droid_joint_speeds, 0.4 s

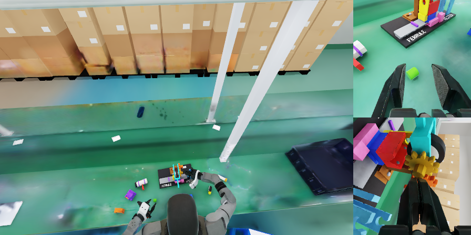R joints -45 -47 42 26 -46 -45 -3, 332 -45 114, 41 85 -34, 13 31 94, 0. L joints 37 69 -17 -16 -38 -27 -10, 170 175 74, 73 -53 -43, -59 -81 -1, 35. Camera -47 25 1129, 66 -4 -75, -7 -100 -1

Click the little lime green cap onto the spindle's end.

[0.00, 0.00, 0.00, 0.00, 0.00, 0.00, 0.00, 1.00, -0.39, 0.10, 0.01, 0.48, 0.05, 0.00, -0.81, 0.57]
